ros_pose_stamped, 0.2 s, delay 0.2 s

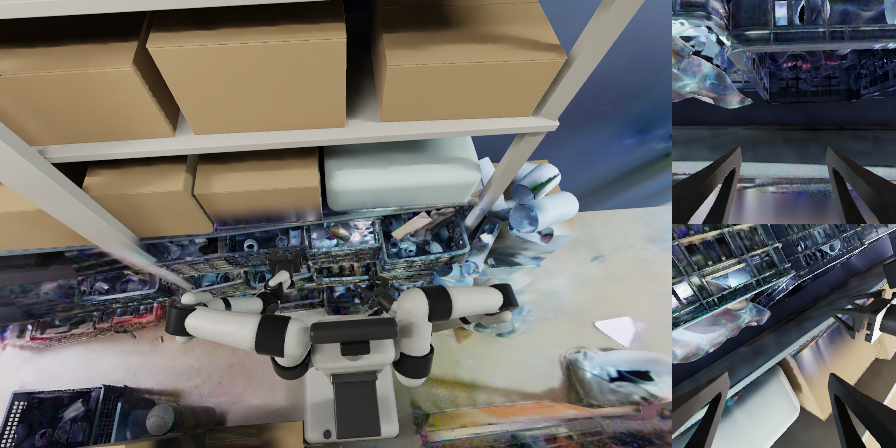R 250 -72 1024, 77 63 -15, -52 74 43, 78. L 382 195 1057, 91 0 -41, -1 100 -2, 66. Camera -139 35 2209, 47 -2 -88, -8 -100 -2
right_pose: {position: {x: 0.2505, y: -0.0724, z: 1.0240}, orientation: {x: -0.088, y: 0.752, z: 0.352, w: 0.551}}
right_gripper: {position: 0.0776}
left_pose: {position: {x: 0.3823, y: 0.1950, z: 1.0570}, orientation: {x: -0.009, y: 0.838, z: -0.003, w: 0.545}}
left_gripper: {position: 0.0665}

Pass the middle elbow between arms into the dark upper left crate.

right_pose: {position: {x: 0.2506, y: -0.0722, z: 1.0242}, orientation: {x: -0.088, y: 0.752, z: 0.352, w: 0.551}}
right_gripper: {position: 0.0780}
left_pose: {position: {x: 0.3812, y: 0.1958, z: 1.0551}, orientation: {x: -0.009, y: 0.840, z: -0.002, w: 0.543}}
left_gripper: {position: 0.0680}
